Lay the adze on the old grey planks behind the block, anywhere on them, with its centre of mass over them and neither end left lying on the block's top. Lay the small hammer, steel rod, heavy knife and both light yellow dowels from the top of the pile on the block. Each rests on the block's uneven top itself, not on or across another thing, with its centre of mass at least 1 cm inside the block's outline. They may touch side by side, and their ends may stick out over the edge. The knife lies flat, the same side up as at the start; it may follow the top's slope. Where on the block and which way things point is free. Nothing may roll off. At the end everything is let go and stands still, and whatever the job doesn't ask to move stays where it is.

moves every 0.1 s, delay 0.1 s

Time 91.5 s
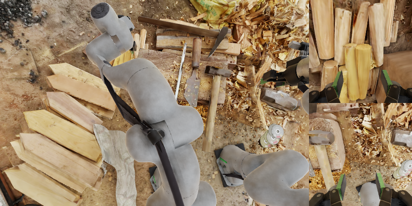C582 R632677291499600500599501484060e657597174 L481739340518598497598481489076e517628242

L497522508
L497518508
L497518508
L498518508
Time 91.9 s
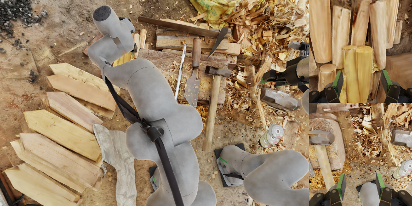C582 R632677291499600500599501484060e657597174 L481743340518598496598482488076e517629243

L497517508
L497516508
L497516508
L497516508
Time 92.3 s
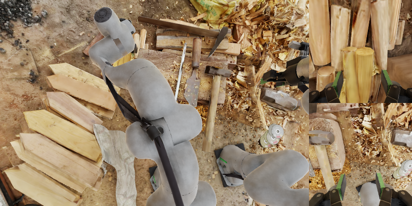C582 R632677291499600500599501484060e657597174 L481745340518598496598482488076e517630244

L498516508
L498516508
L498516508
L497514508
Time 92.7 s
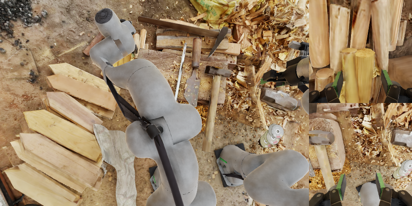C582 R632677291499600500599501484060e657597174 L482747340518598496598482488076e517631244

L497512508
L497510508
L497510508
L497509507
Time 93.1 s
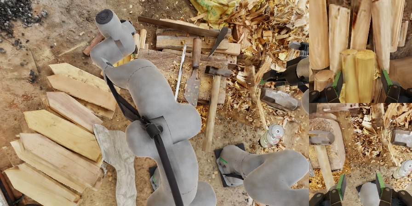C582 R632677291499600500599501484060e657597174 L482748340517598497598482488076e517631245

L498507506
L498503506
L498501505
L498501503
